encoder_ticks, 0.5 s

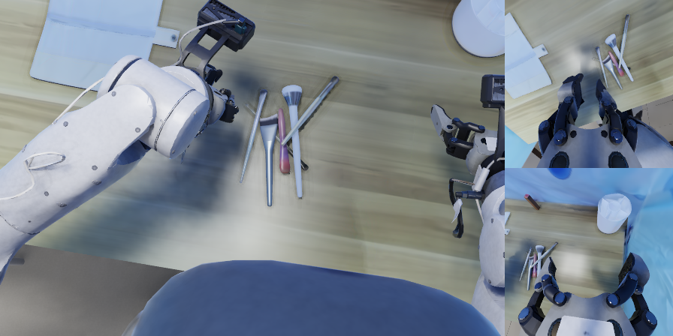R joints -89 -80 93 -126 -76 -4 63, 455 -239 205, 80 14 -58, 16 -99 -2, 121. L joints 54 -61 -50 -111 55 24 -87, 422 117 161, 35 -17 -92, -38 -93 3, 21. Camera 188 26 1030, 16 3 -99, 18 -98 0
1032,1141,3107,609,1188,2005,2770,121,2661,1349,1481,789,2672,2326,1059,21

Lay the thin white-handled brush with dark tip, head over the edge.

1032,1141,3107,609,1188,2005,2770,121,2378,1000,1689,1389,2591,2267,1078,20
